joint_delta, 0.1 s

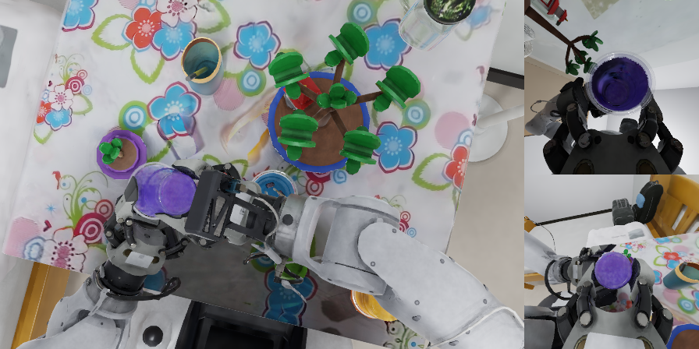R joints -50 -63 19 -104 -44 -19 17, 272 172 212, 2 97 -22, 99 -5 -13, 59. L joints 118 -61 -63 -98 -84 -40 -50, 267 174 194, 88 -32 34, 11 84 53, 89. Camera 281 65 849, 6 0 -100, 24 -97 2

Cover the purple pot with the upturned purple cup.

R500500500500500500500493 L534494478518484503450501
